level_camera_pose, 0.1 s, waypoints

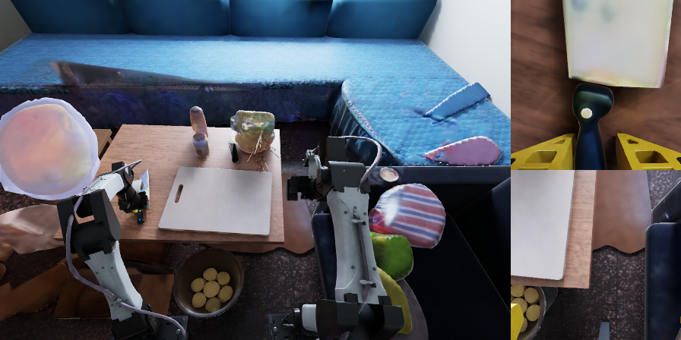R 173 564 370, -6 90 44, 100 5 3, 94. L -456 836 458, -5 99 11, 96 2 28, 23. Camera 830, 2 78 63, 100 -2 0
R543641343494590544600505503094 L386709365495599511596502528023

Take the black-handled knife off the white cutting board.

R538652351495591541600506500094 L387709365497599512596500528045
